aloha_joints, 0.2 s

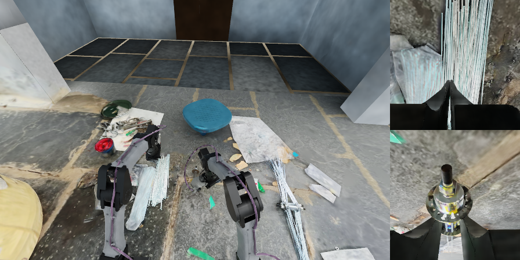R joints 21 119 86 -57 8 -101, 385 -162 42, 4 -12 -99, 85 53 -3, 22. L joints -7 126 110 -56 -3 -11, 468 193 92, 32 2 -95, 7 -100 0, 0. Camera -44 -53 876, 70 2 -71, 3 -100 0
[-0.125, 2.203, 1.925, -0.971, -0.058, -0.189, 0.00, 0.371, 2.069, 1.495, -0.997, 0.132, -1.759, 0.25]

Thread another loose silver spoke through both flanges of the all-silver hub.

[-0.125, 2.204, 1.925, -0.971, -0.058, -0.189, 0.00, 0.377, 2.102, 1.502, -1.014, 0.142, -1.736, 0.00]
